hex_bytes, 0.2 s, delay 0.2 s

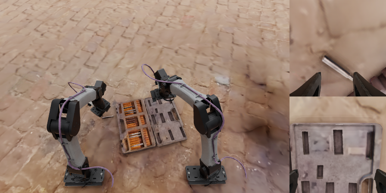R 102 821 548, -7 95 31, 97 -1 24, 90. L -263 883 467, 0 100 3, 59 -3 81, 38. Camera 933, 0 83 56, 100 0 0

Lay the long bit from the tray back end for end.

8008008008008008000007FE7F48487AF81052F937
